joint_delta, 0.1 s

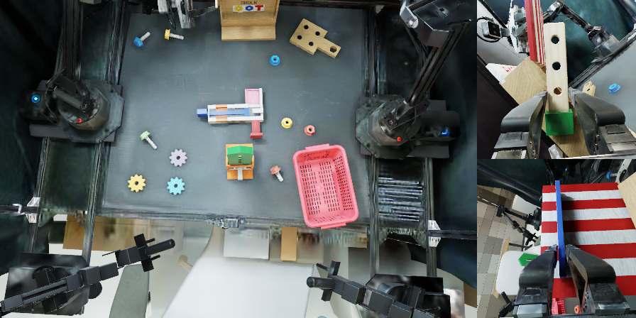R joints -61 18 -12 -107 -90 143, 273 -74 324, -50 81 -31, 58 5 -81, 8. L joints 65 43 17 -113 99 -170, 325 87 145, -18 -92 34, -79 -7 -61, 29. Camera -311 -21 1048, 18 1 -98, 6 -100 0

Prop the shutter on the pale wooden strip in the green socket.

R500500500500500500492 L500499500501498499487
